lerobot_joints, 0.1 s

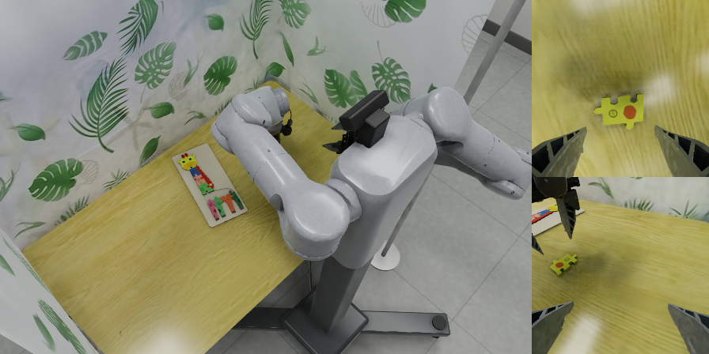R joints -145 -62 109 -129 23 21 17, 296 -249 118, 77 28 -57, 34 -94 0, 78. L joints -4 -100 47 -65 -62 33 -41, 404 -72 62, 0 0 -100, -96 29 0, 59. Camera -222 538 1245, 40 -39 -83, -69 -72 0
{"right_j1.pos": -145.2, "right_j2.pos": -62.4, "right_j3.pos": 109.2, "right_j4.pos": -129.0, "right_j5.pos": 22.6, "right_j6.pos": 20.6, "right_j7.pos": 16.8, "right_grip.pos": 100, "left_j1.pos": -4.3, "left_j2.pos": -99.9, "left_j3.pos": 46.6, "left_j4.pos": -64.7, "left_j5.pos": -61.6, "left_j6.pos": 33.1, "left_j7.pos": -41.0, "left_grip.pos": 75}

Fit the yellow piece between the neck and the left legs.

{"right_j1.pos": -145.2, "right_j2.pos": -62.4, "right_j3.pos": 109.2, "right_j4.pos": -129.0, "right_j5.pos": 22.6, "right_j6.pos": 20.6, "right_j7.pos": 16.8, "right_grip.pos": 100, "left_j1.pos": -1.1, "left_j2.pos": -100.9, "left_j3.pos": 47.8, "left_j4.pos": -61.7, "left_j5.pos": -61.1, "left_j6.pos": 32.4, "left_j7.pos": -40.6, "left_grip.pos": 76}
